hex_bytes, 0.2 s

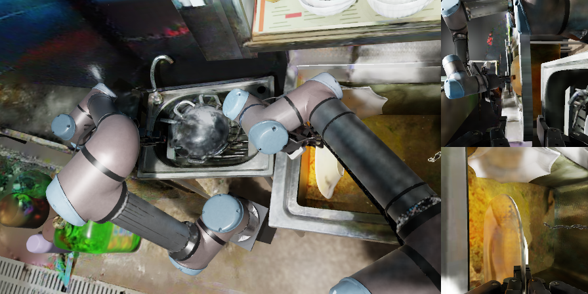R 24 899 313, 61 78 -14, 77 -63 -10, 6. L -480 881 388, 100 7 -5, -7 100 4, 40. Camera 1137, -27 90 34, 96 29 0

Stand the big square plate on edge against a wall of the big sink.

7FE78B8047C07F77FAFFF8008008008008008008A9
